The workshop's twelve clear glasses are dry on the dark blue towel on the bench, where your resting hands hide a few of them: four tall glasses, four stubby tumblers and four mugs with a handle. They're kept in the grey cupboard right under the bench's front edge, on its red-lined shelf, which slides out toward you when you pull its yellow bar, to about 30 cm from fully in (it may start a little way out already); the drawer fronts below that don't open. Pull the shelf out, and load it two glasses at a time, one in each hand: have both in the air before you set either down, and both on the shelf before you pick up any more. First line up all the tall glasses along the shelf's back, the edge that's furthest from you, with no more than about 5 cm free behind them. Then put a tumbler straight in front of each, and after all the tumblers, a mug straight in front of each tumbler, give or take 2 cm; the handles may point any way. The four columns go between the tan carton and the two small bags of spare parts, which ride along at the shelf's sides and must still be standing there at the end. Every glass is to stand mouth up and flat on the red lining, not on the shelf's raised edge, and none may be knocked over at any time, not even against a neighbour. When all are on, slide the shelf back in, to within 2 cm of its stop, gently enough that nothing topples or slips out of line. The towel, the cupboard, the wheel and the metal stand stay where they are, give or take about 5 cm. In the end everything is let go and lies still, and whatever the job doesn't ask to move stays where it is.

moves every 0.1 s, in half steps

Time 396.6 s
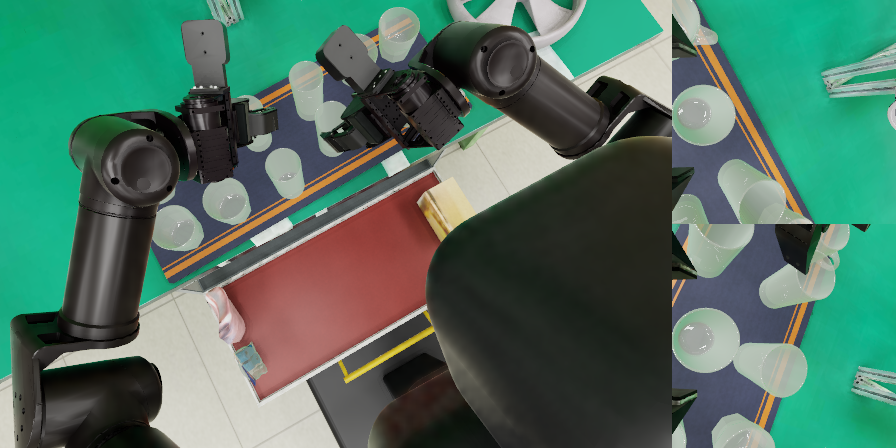C578 R504670330454583533558500582081e602638301 L463669331496581558600500507087e441624227

R494490506
R495494504
R498494503
R497496501
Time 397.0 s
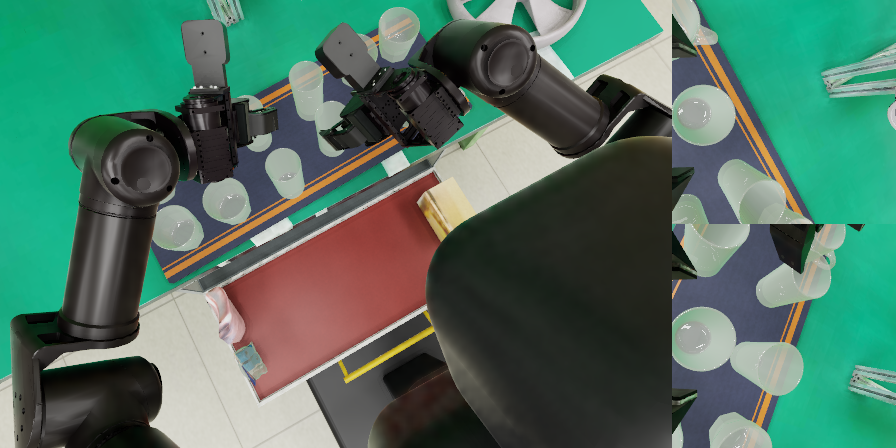C578 R503669330454582533558500581081e602638301 L463669331496581558600500507087e441624227

hold
hold
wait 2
R500508504 L502508505
R501516507 L502514508
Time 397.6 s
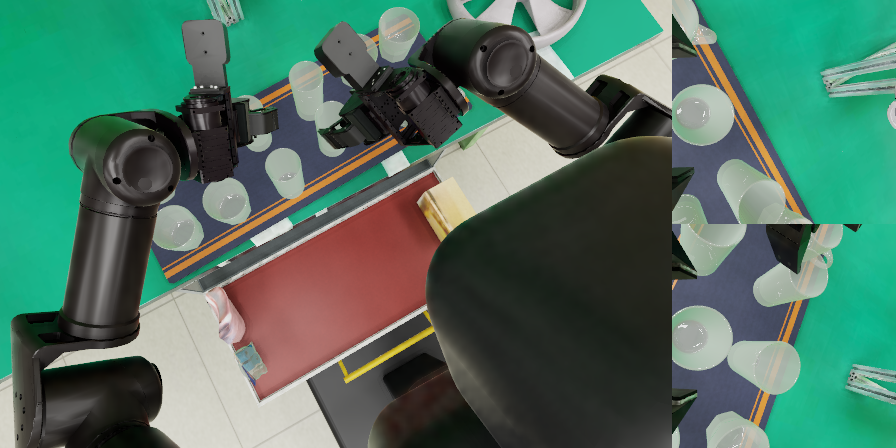C578 R503669331453582534558500581081e602638301 L463670331496581558600500507087e441624228

R495534509 L504532514
R492550510e510494508 L503546520
R489556508e505494507 L503554520
R489554512 L501554519
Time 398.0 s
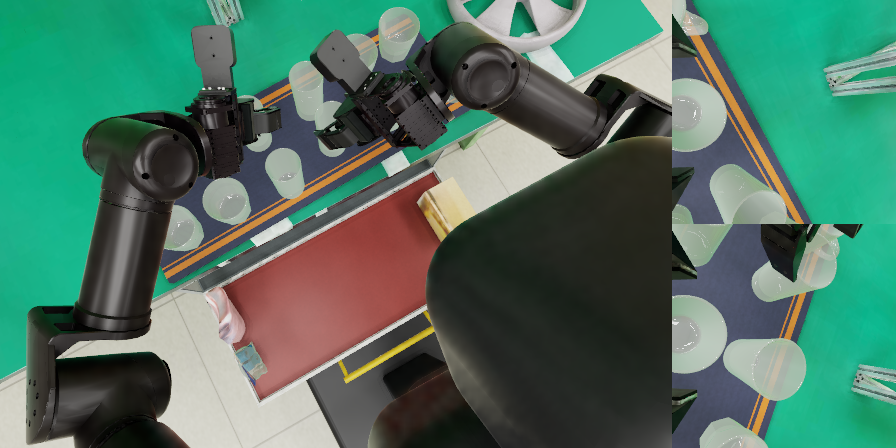C578 R501678334453581534559500581081e602637302 L463678336496581558600500507087e443625229

R490540506 L501542514
R493528501 L501528510
R494514499498500499468 L501512507497500501463
R499506497498500499468 L501504503497500501463
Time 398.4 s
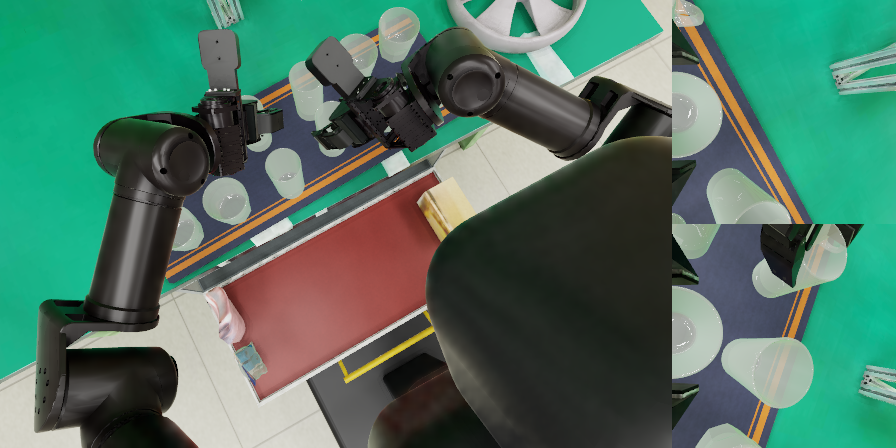C578 R499683335454582534559500581067e601637302 L463683337496582558600500507069e444625231

R499502497500500500476 L499500502500500500473
R501502498500500500490 L500502500500500500490
R501502498500500500489 L500502500500498500489
R501502498500500500489 L500502500500498500489
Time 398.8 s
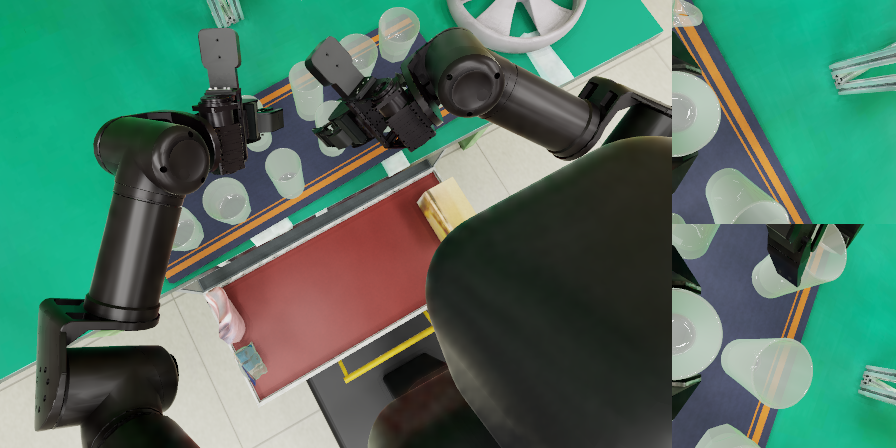C578 R499683335454582534559500581060e601637302 L463683338496582558600500507061e444625231

R501494498 L500490500
R501486498 L501476498
R502462497 L501440498
R501440498 L502408501
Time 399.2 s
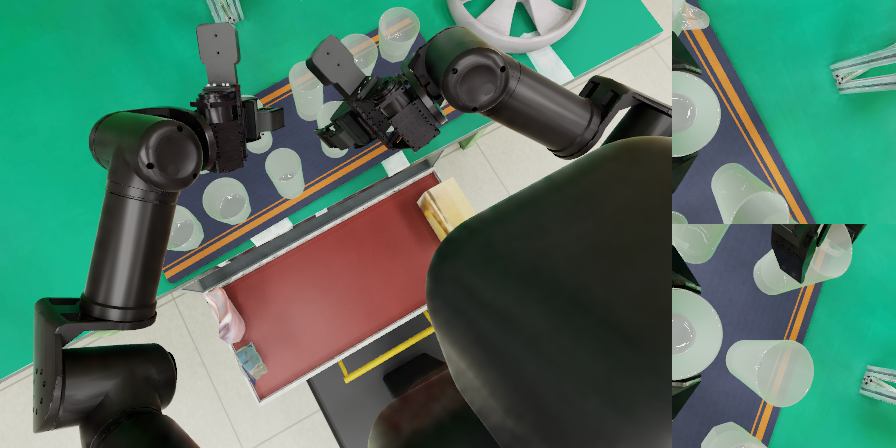C578 R500679333455583533559500581060e601637302 L464677336496583556600500507061e444624232

R502418492 L503384499
R508408486 L507376492
R507416483e502478529 L509382491
R506428485e511468538 L508392490
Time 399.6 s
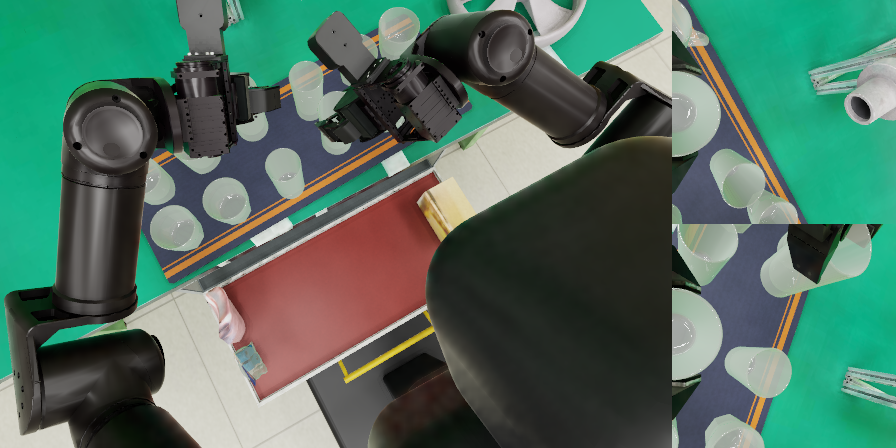C578 R501664330454582533559501581060e600636304 L465657333496583556600500508061e442621234

R510454494 L504424493e473458508
R504470497 L499450497e470458500
R502486501 L495476497
R499492502e506486515 L497488501
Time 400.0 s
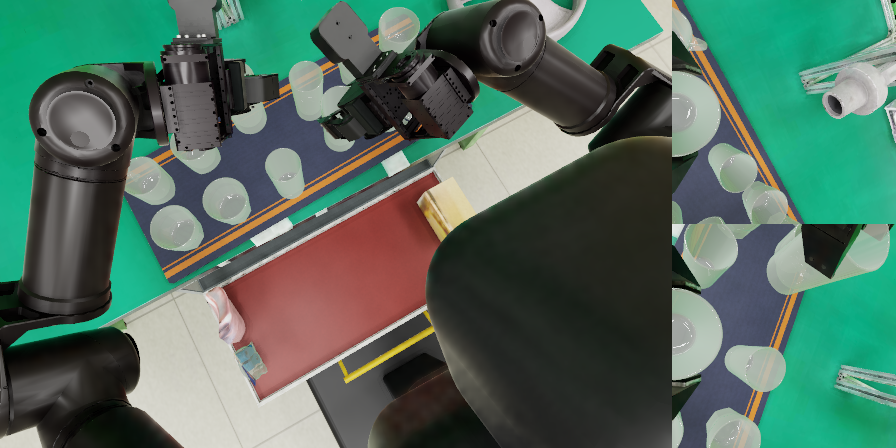C578 R503658328454582534559500581060e601633308 L466647332496582557600500507061e438614235

Re507488513 L499496502
L499496502
L499496502
L499496502
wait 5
R501502494 L502498488
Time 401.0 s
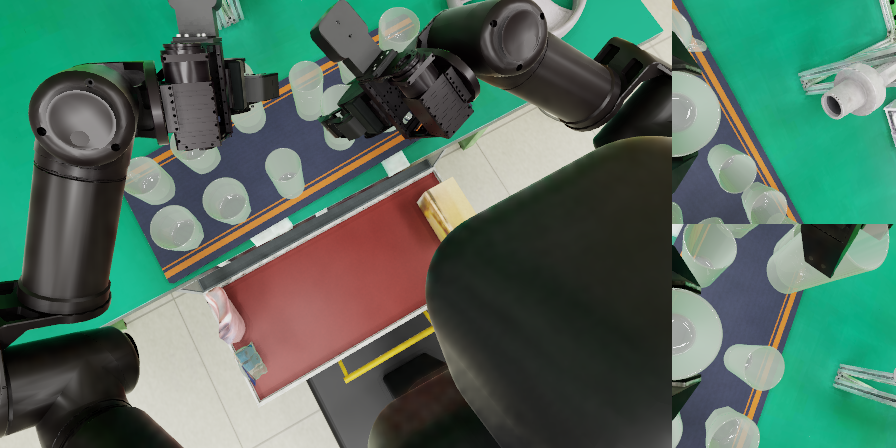C578 R503657329454582534559500581060e602631309 L466646332496582557600500507061e437614234

R505504487 L505498475
R511510472 L508502452
R517516461e530494500 L511504435e471496445
R517520452e533492502 L512506429e467490436
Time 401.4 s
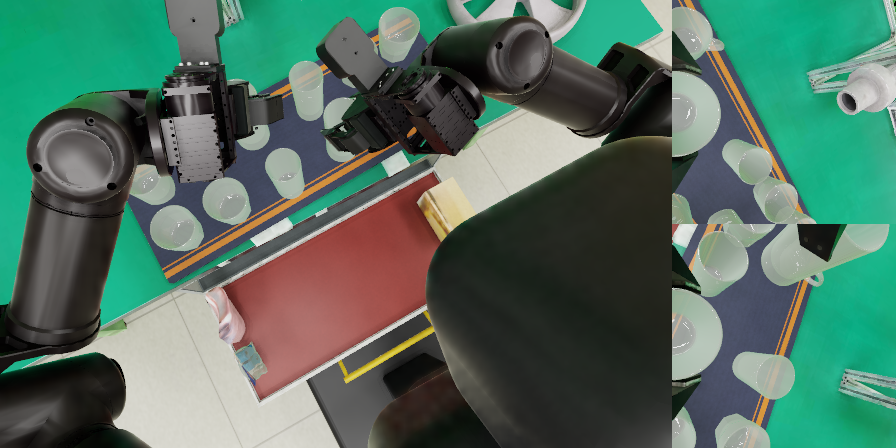C578 R504659323453582534559500581060e605632308 L468645322496581558600499508061e434614227

R521520454 L510508425499500502490
R520520452 L512508424
R521524450 L514506425497498501490
R518528451e525504489 L513504427e476476436
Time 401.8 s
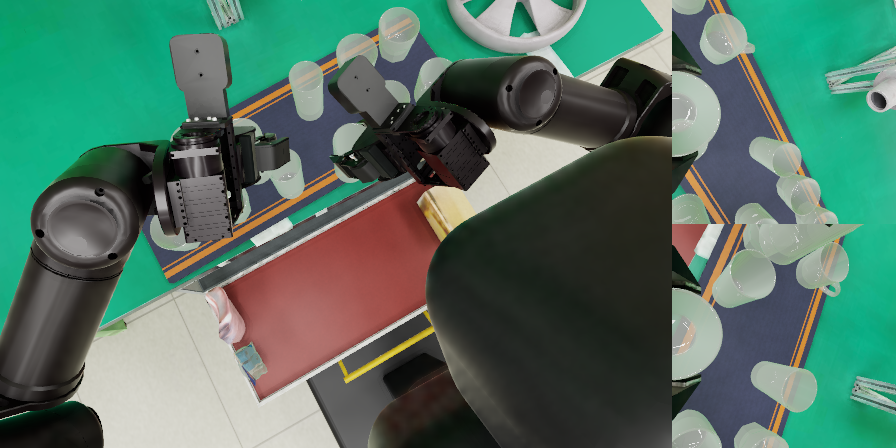C578 R508662314453581534559500581060e610633305 L471646308495582557600500509061e430613215

R517530452e525500491 L513504427e473468433
R518532455 L510508425
R515534456 L513512427500500500490
R515540456 L511516426
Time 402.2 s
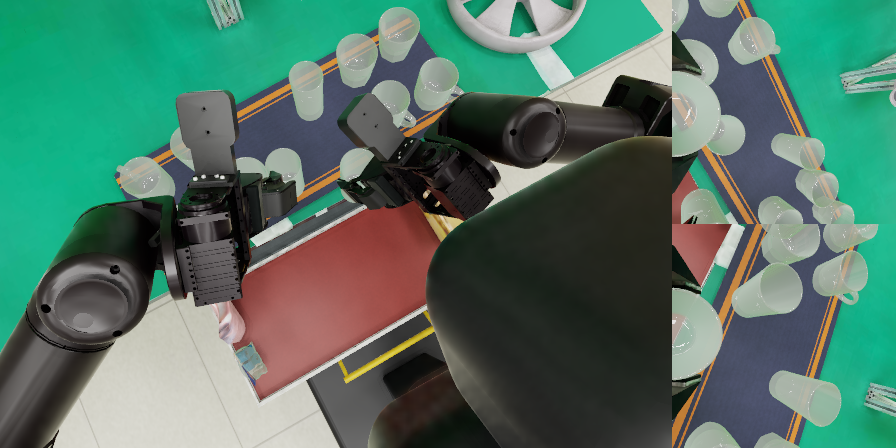C578 R510667307453581535559499581060e614634303 L473646296494581558600500510061e426609203

R515542456 L510520425498498499490e488462427
R513544459e518508480 L508528429e490456428
R512546461e517506482 L505534429
R511548467 L503544433
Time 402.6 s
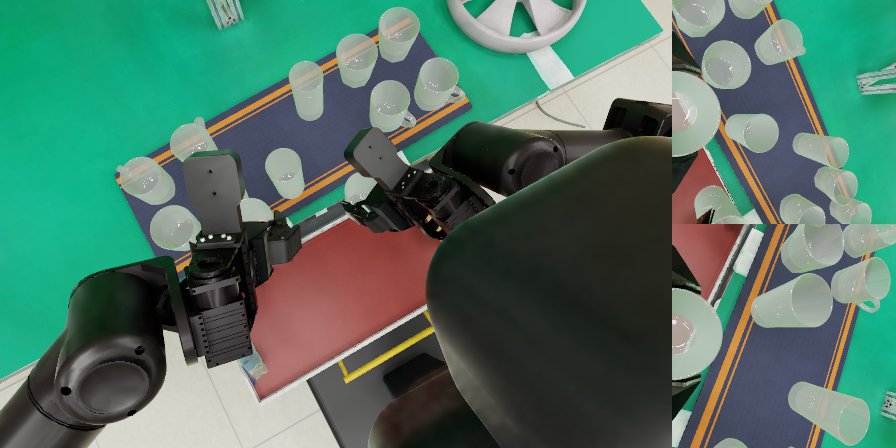C578 R512676300453581535559499581060e618636298 L474651281494581558599500511061e424600187

R511550467 L501552436497498501490
R509552471 L498560442
R507556474 L501568445
R507556479 L496572454494498499490
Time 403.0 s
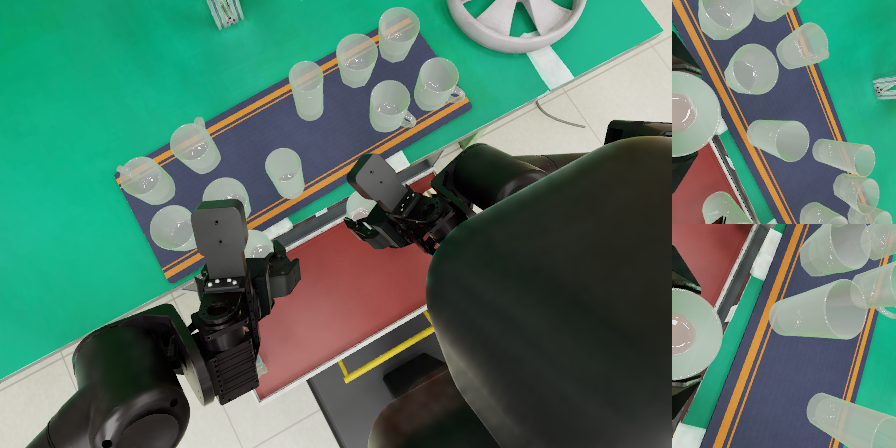C578 R513685295453581535559499581060e620638294 L473661273493580559599501512061e425592178

R506556481 L496574459494498499490
R503556483 L492578468
R502556485 L488580473
R501556487 L487578479
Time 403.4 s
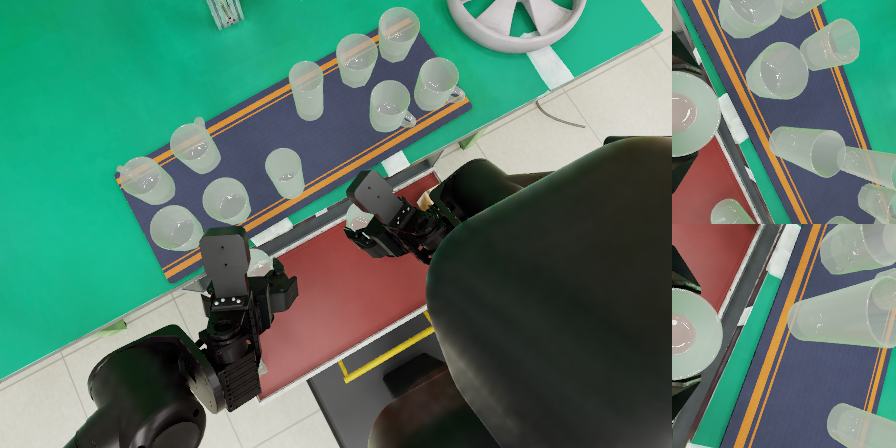C578 R513696293453581535559500581060e621640290 L471675268492581558599501512061e426594175

R501556489 L489578483497496498490
R500556491 L489578487
R498556492 L490578485
R498556492 L487576486
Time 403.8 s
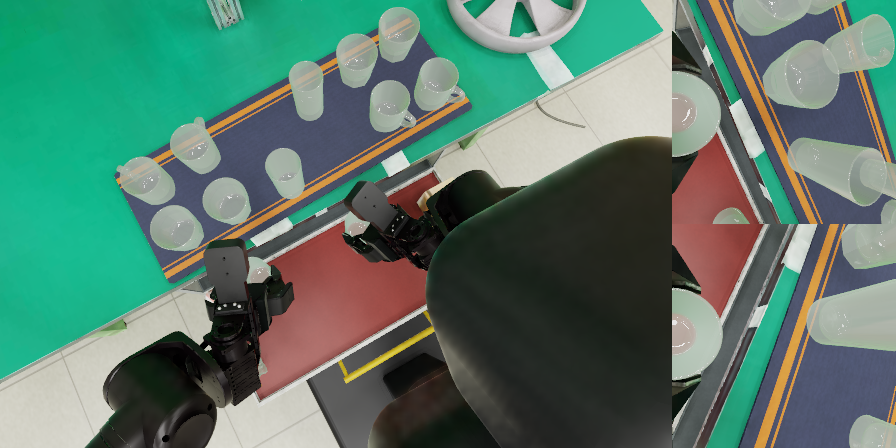C578 R513706293453581534559500581060e620642288 L468689267492581558599501513061e428600174

R498556492 L487576486
R499556493 L487576486498498499490
R498556495 L487576486
R497556496 L489578487497498498490
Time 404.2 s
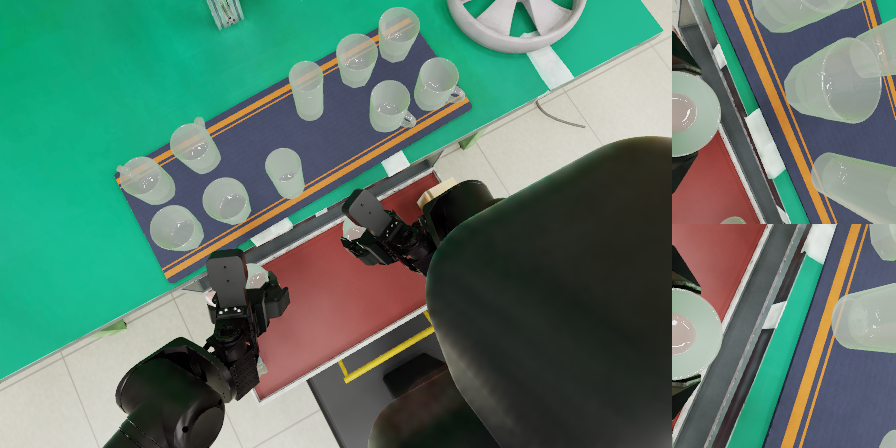C578 R512717292453582534559500581060e618643286 L465703265491581558599500514061e431606174

R497556496 L488578489
R497556498e485514478 L489576491498498499490
R497556498e483514477 L490576492
R496554503 L494576494e532550500
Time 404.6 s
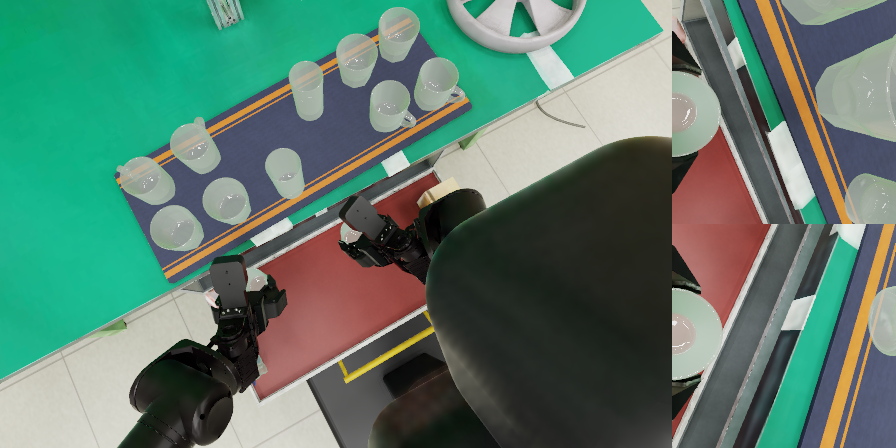C578 R511726293453582534558500581060e615645283 L462716265491581557599500515061e434613174

R496552507 L492576498e533550502
R496552507 L491576500
R494552506 L492576502
R492552510 L496574507
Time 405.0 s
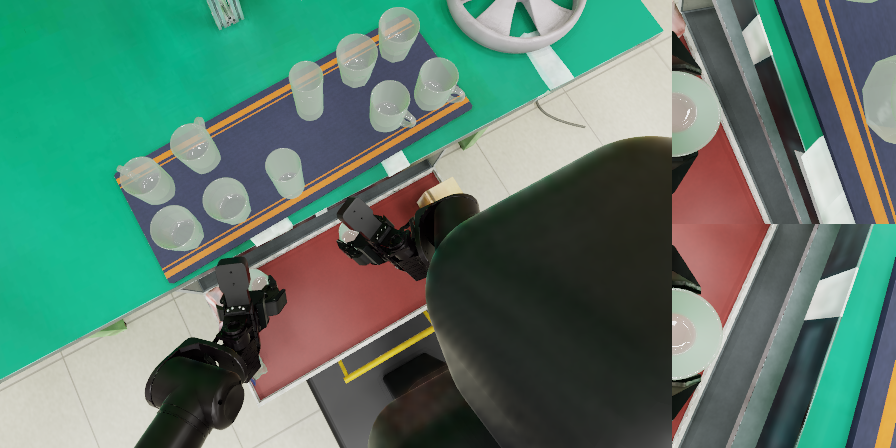C578 R510738295453582534559500581060e610647281 L460732266491582557599500515061e441624176

R493546508 L496566507
R495530504 L498546503
R496524503 L499538502
R496522503 L498536503
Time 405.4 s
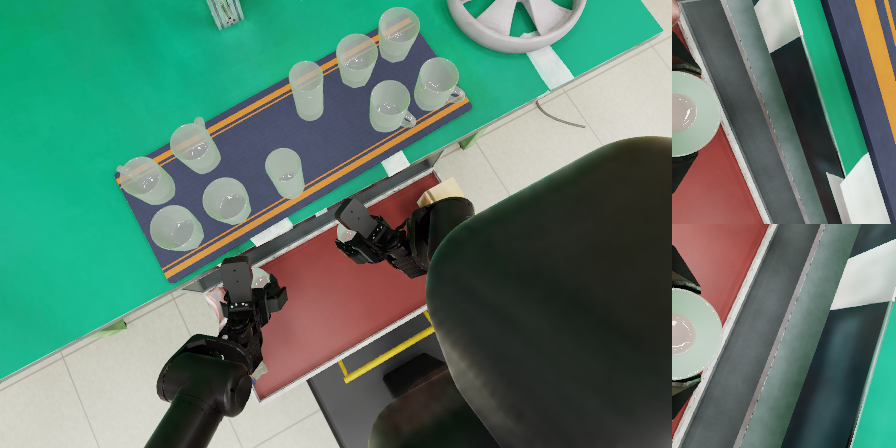C578 R510744296454582534559500581060e606648279 L460741267491582557599500516061e445630179

R497522501 L499534502
R497518501 L499528502
R497514501 L502522501
R497508501 L503516499
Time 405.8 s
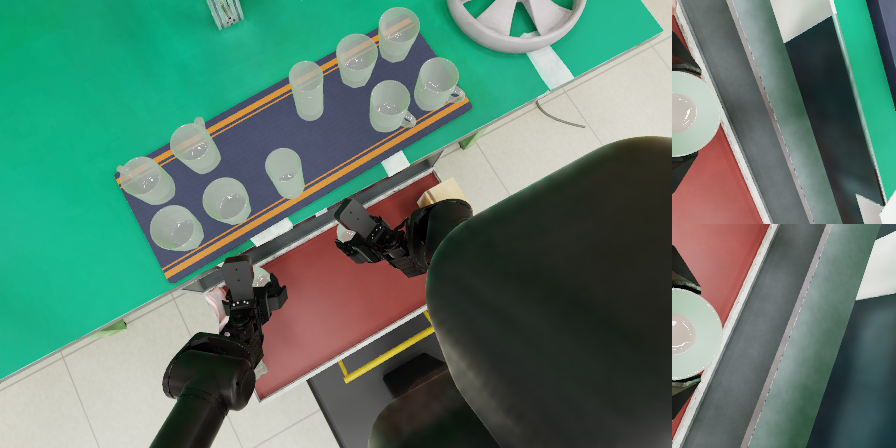C578 R509748296454582534559500581060e604649279 L459746268491582557599500516061e448633181

R498506499 L501514498
R497506498 L502516497
R499508497 L502518497
R499508497 L504518497
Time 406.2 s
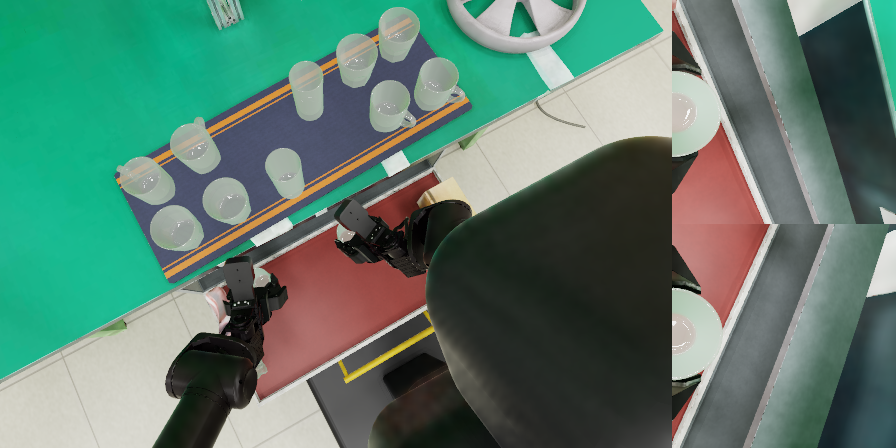C578 R509749297454582534559500581060e603649278 L459748268491582557599500516061e449634182

R499506497 L504514497
R497504496 L504508497
R497502496 L504504497
L505504496
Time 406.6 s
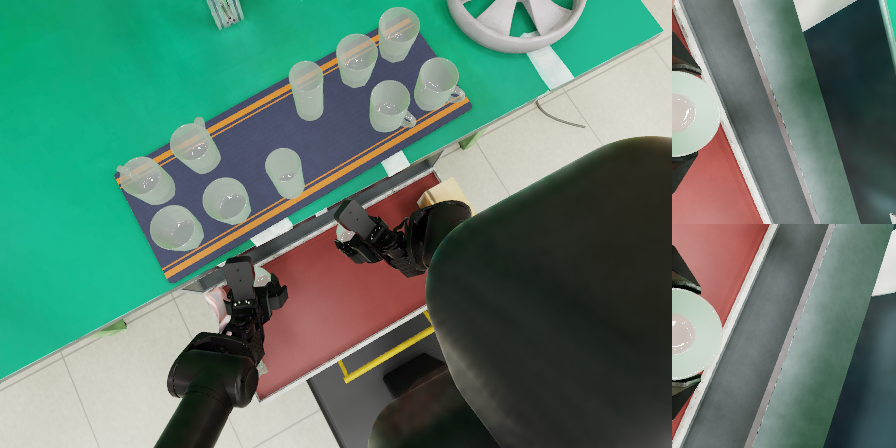C578 R509749297454582534559500581060e603649278 L459749268491582557599500516061e449634183

L505504496
L503504495
L503504495
L503504495
L503504495
L503504495
L503504495
L503504495
L503504495
L503504495
R500500500500500500520 L503504495500500500520
R500500500500500500520 L503504495500500500520
R502500501500500500517 L503502495498500499516
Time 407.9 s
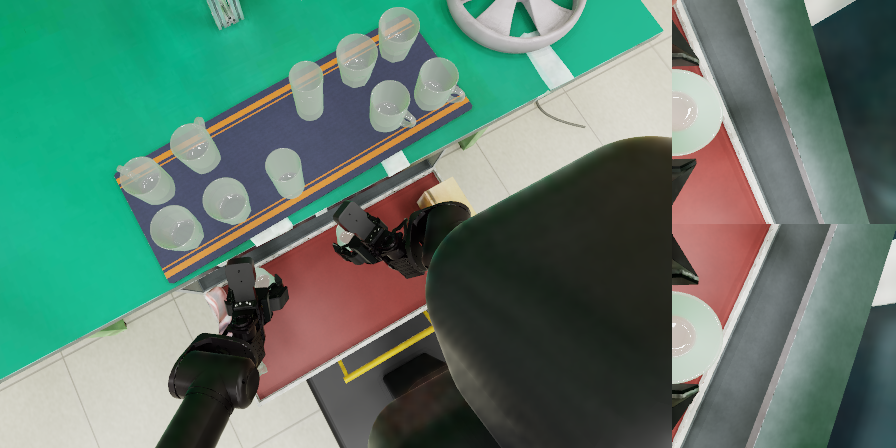C578 R509749296453582534559500581076e602649278 L459750268491582557599500515077e450635183

R503500504500500500506 L500500500500500500505
hold
hold
hold
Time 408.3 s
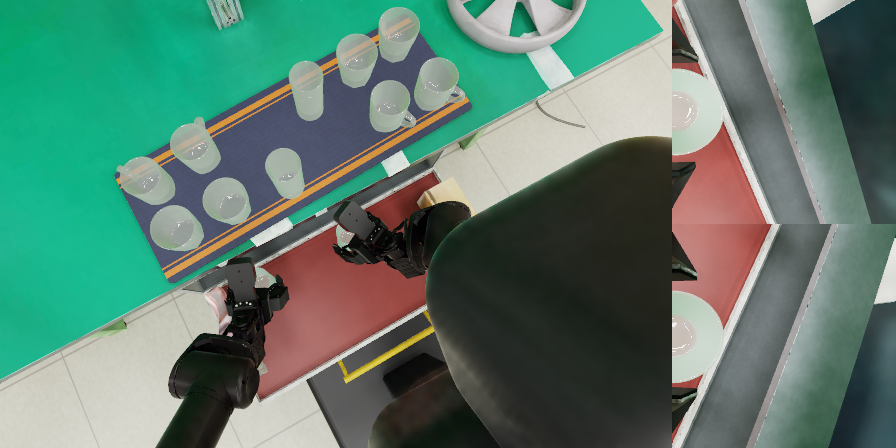C578 R509749296453582534559500581079e603649278 L459750268491582557599500515079e450635182

hold
R504488497 L499494497
R507478495 L501488494
R515462490 L500476488
R521448487 L502470485
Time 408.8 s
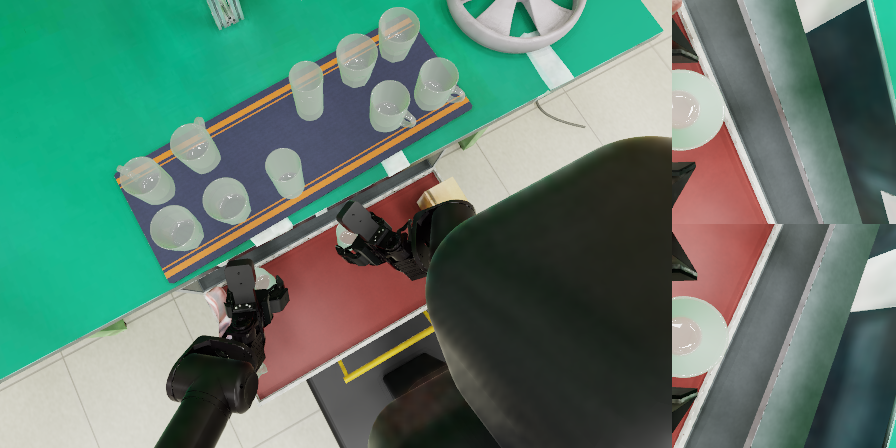C578 R510745295454582534559500581079e606648279 L460747267491581557599500515079e449633181

R523426488 L503458479
R521412491 L505448475
R513396501 L509434484
R508386507 L516426495
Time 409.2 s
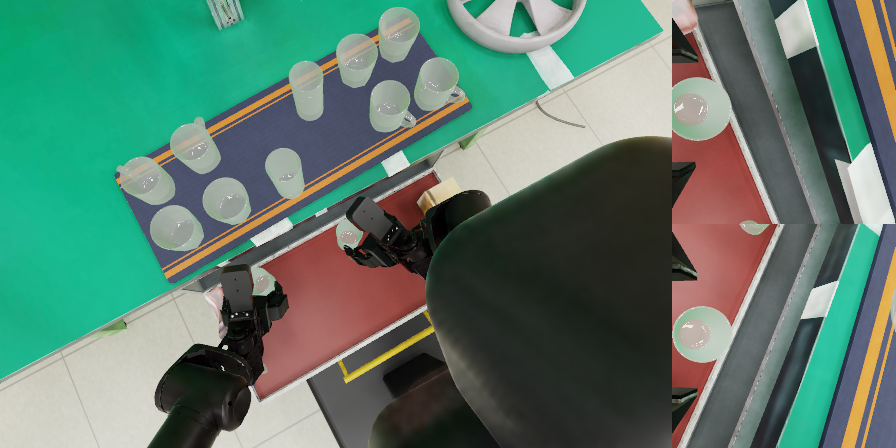C578 R515726292454583533559500581079e618644283 L461735263491582557599500516079e443625176

R504382514 L524420514
R501380519 L527420522500504500500
R495382529e514486519 L527418529
R490382538e502488522 L524416531
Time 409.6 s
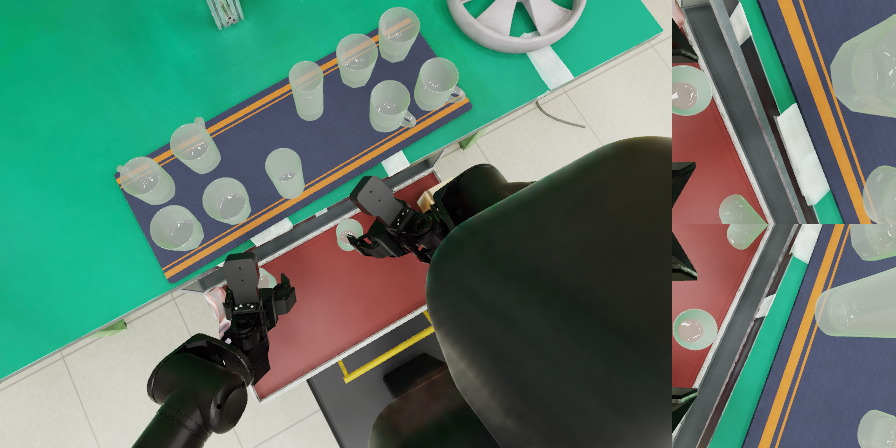C578 R516703295454583532558500581079e622641288 L467720267492582557599500515079e438620175

R484388553 L525416532502504501500
R479394566 L525416532
R472408578 L524418536
R468420583 L523422538502504501500
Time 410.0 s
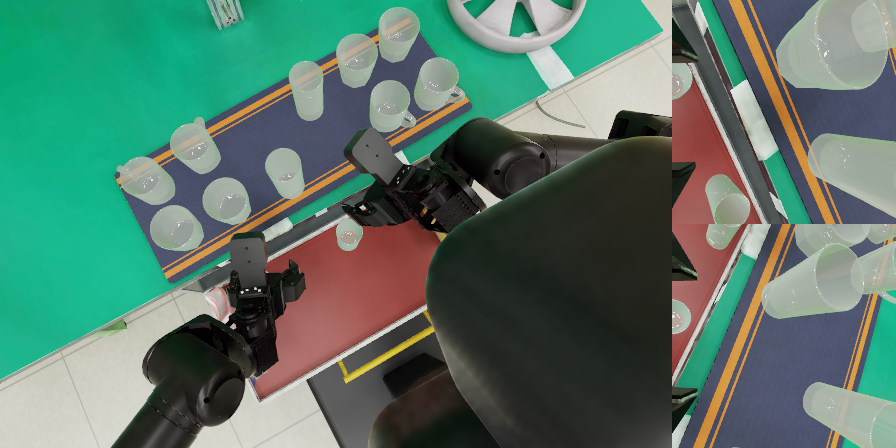C578 R513686304454583532558501581079e619638295 L471706272492582556599500513079e435617177

R470444570 L520428538
R474458563 L516432541
R477470554 L517436544503504499500
R476472555 L516438545
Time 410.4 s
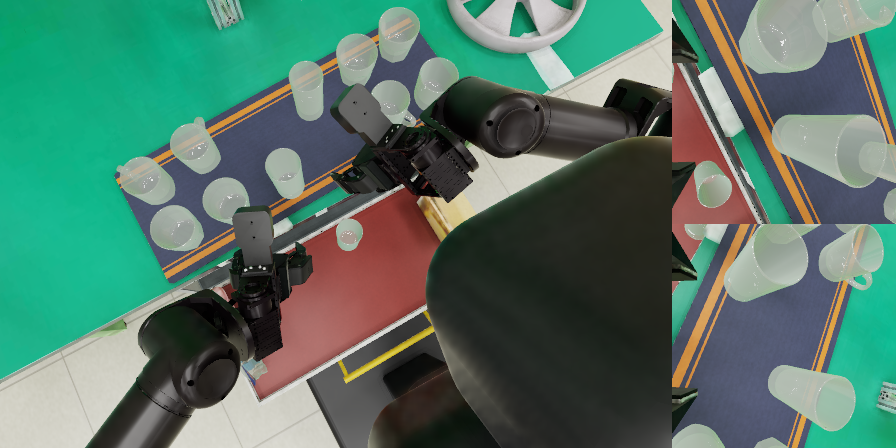C578 R508678317454582533558500581079e613635302 L476692279494583556599500511079e434618183

R477476554 L512440548e508524532
R475478553 L514440549e509528537
R474480554 L514442553503502499500
R474482554 L512444557
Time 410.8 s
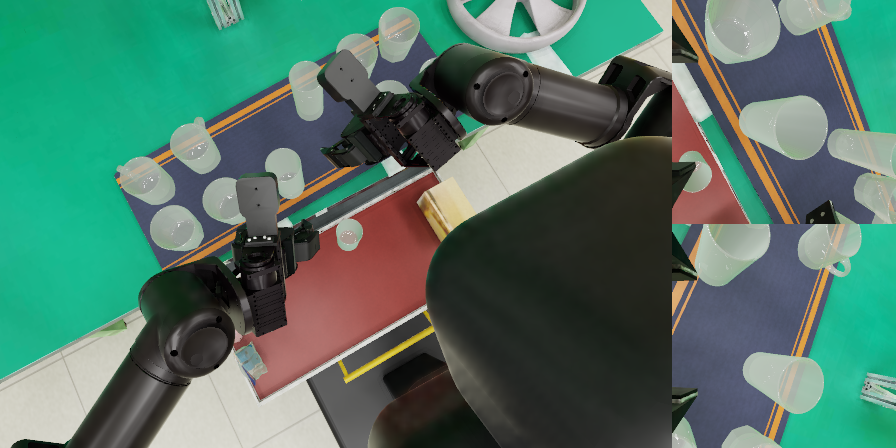C578 R503674326454582533558500581079e608632307 L479682288495583556600499510079e435622191

R474482559 L505450560503502502500
R473482561 L505454560
R471482564 L504462555
R471482560 L503470548502502501500
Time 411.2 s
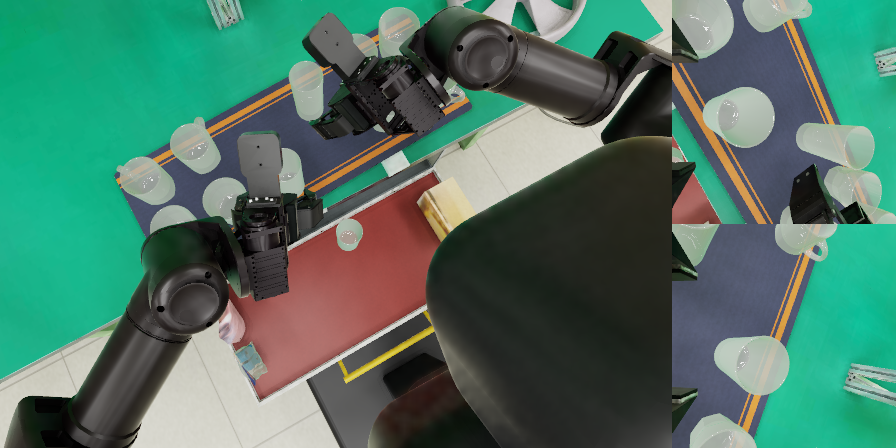C578 R499672336454582533558500581079e603629311 L480674297495582557600500509079e436625201

R478486543 L501480530
R483488534 L501486523
R485492531 L501490519
R486492529 L501490519
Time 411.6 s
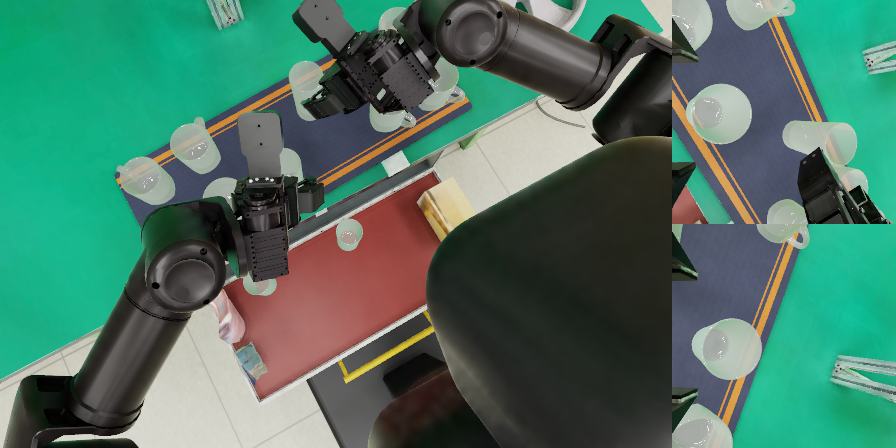C578 R495670344453582534559500581079e599626314 L481671303495582558600500508079e437626207

R487494523 L500492516
R490494517 L500494512
R493496512 L501498507
R494496510 L499498506500502500500
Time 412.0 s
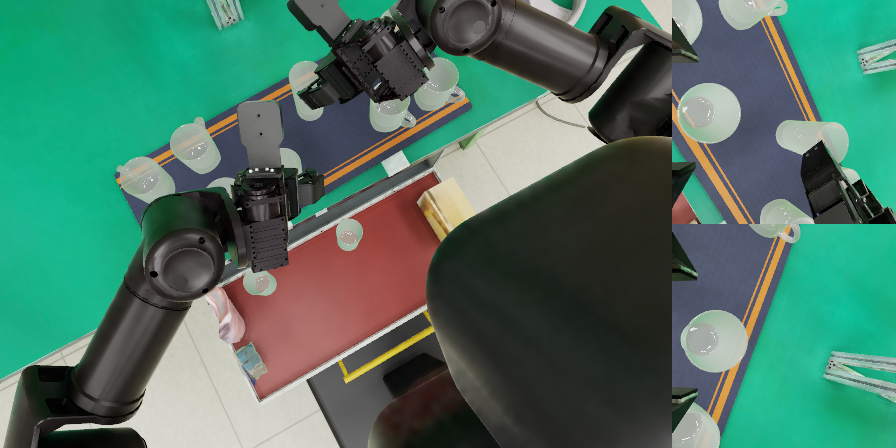C578 R494669347453582534559500581079e597624316 L481670305495582558600500508079e437626209

R493498512 L501498507
R492496514 L501496507
R490496513 L501496507
R493498508
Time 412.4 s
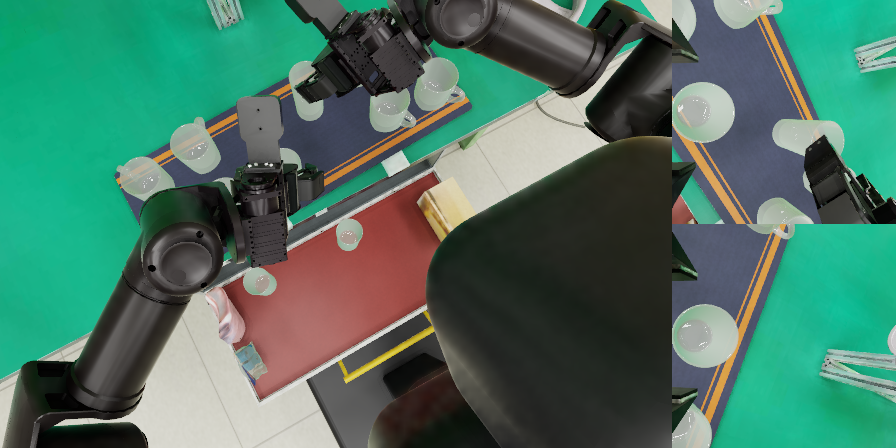C578 R493669350453582534559500581079e595623317 L481669307496581558600500508079e437626210

R496500503
hold
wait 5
R499508502 L501508503
R495516504 L499516506
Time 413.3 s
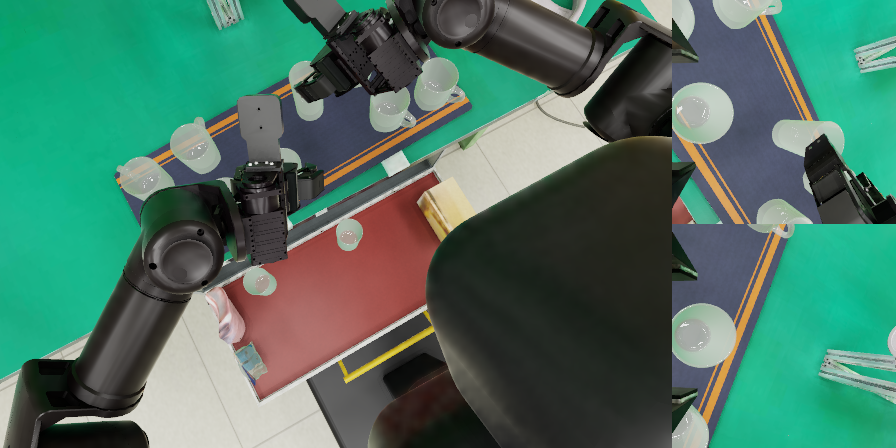C578 R492670350453582534559500581079e595623317 L481670307496581558600500508079e438626211

R489532508 L499534513
R484544512 L499548518
R483550511 L502554517
R483550511 L501552519
